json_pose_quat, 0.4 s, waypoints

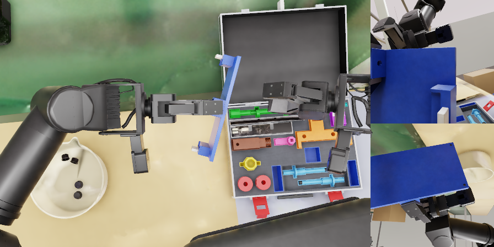R 305 -121 262, 33 89 -31, 9 29 95, 107. L 310 -34 251, -20 -98 0, 26 -6 -96, 34. Camera 190 50 904, 15 -3 -99, -22 -98 0
{"right": {"position": [0.305, -0.121, 0.262], "rotation": [0.110, 0.137, 0.796, 0.579], "gripper": 0.107}, "left": {"position": [0.310, -0.034, 0.251], "rotation": [0.022, 0.165, 0.687, -0.708], "gripper": 0.034}}

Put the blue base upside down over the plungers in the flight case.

{"right": {"position": [0.293, -0.115, 0.252], "rotation": [0.110, 0.088, 0.786, 0.602]}, "left": {"position": [0.309, -0.042, 0.258], "rotation": [0.015, 0.113, 0.663, -0.740], "gripper": 0.000}}
